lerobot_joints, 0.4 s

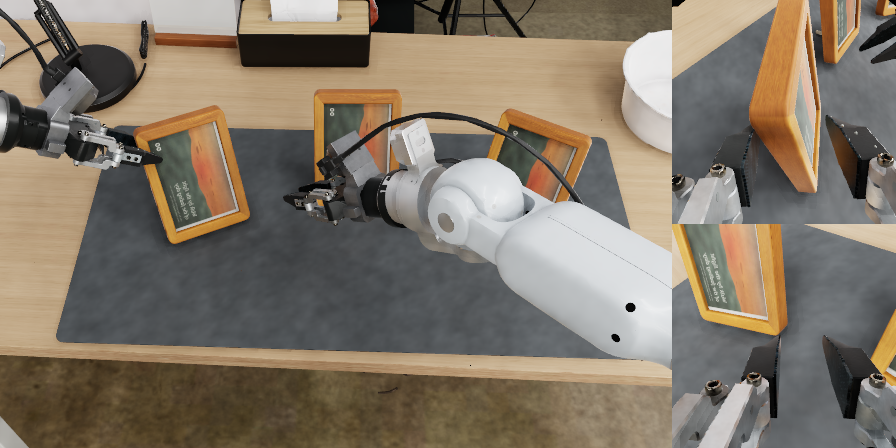R joints 17 67 -62 67 92 -22 -8, 707 85 84, 46 71 -53, 72 -65 -24, 30. L joints -33 -56 103 -25 -98 14 73, 729 280 139, 34 -71 -61, -78 -58 24, 45. Camera 78 17 841, 61 2 -79, 3 -100 0
{"right_j1.pos": 17.4, "right_j2.pos": 66.6, "right_j3.pos": -61.7, "right_j4.pos": 66.9, "right_j5.pos": 92.5, "right_j6.pos": -21.5, "right_j7.pos": -8.1, "right_grip.pos": 29, "left_j1.pos": -33.3, "left_j2.pos": -55.7, "left_j3.pos": 103.1, "left_j4.pos": -25.1, "left_j5.pos": -97.7, "left_j6.pos": 13.9, "left_j7.pos": 73.0, "left_grip.pos": 45}

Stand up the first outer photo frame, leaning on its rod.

{"right_j1.pos": 17.4, "right_j2.pos": 66.6, "right_j3.pos": -61.7, "right_j4.pos": 66.9, "right_j5.pos": 92.5, "right_j6.pos": -21.5, "right_j7.pos": -8.1, "right_grip.pos": 29, "left_j1.pos": -34.2, "left_j2.pos": -56.1, "left_j3.pos": 103.2, "left_j4.pos": -26.3, "left_j5.pos": -98.2, "left_j6.pos": 17.8, "left_j7.pos": 69.5, "left_grip.pos": 46}
